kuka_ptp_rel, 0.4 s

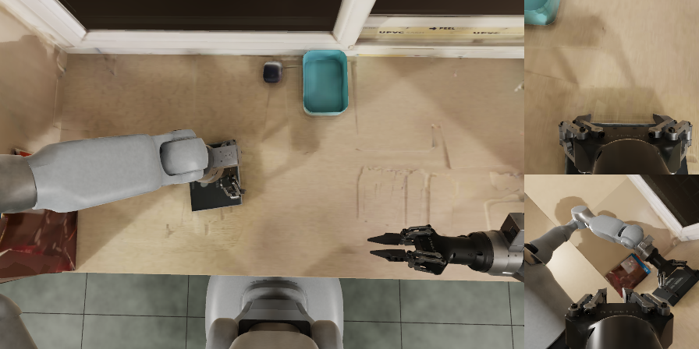R joints -99 11 22 104 79 -4 -75, 241 -183 270, 4 100 0, 74 -2 -67, 25. L joints 152 57 -69 -98 -71 23 13, 410 86 20, 5 -32 -95, -99 -13 0, 101. Camera 293 4 905, 12 4 -99, 2 -100 -4

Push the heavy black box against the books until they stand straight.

R: GRIP(25.6)
L: PTP_REL {A1 -1.70, A2 -4.81, A3 2.09, A4 -2.29, A5 -8.59, A6 3.27, A7 -7.02}
L: GRIP(101.3)
